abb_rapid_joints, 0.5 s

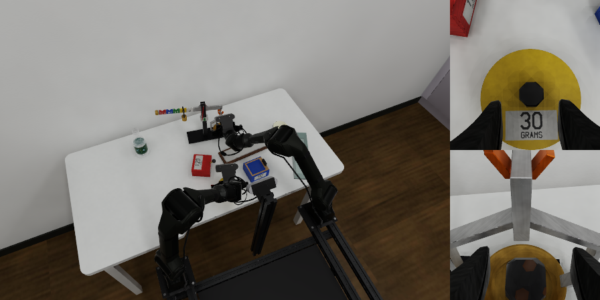R joints 33 132 -82 72 -37 -49, 544 -121 82, 88 -14 -46, -16 -99 0, 50. L joints -67 102 -54 57 35 -96, 231 -10 96, 56 -17 -81, -30 -95 0, 35. Camera -316 243 1181, 53 -23 -81, -40 -92 0
T_ROB_R: MoveAbsJ [33.0,132.1,-82.4,72.4,-37.3,-48.9], vmax, fine, tool0;
T_ROB_R: g_MoveTo 50.1;
T_ROB_L: MoveAbsJ [-66.6,102.4,-54.0,56.9,35.4,-96.2], vmax, fine, tool0;
T_ROB_L: g_MoveTo 35.1;

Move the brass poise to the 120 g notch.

T_ROB_R: MoveAbsJ [35.3,128.7,-77.2,73.7,-39.4,-47.5], vmax, fine, tool0;
T_ROB_R: g_MoveTo 50.4;
T_ROB_L: g_MoveTo 36.1;
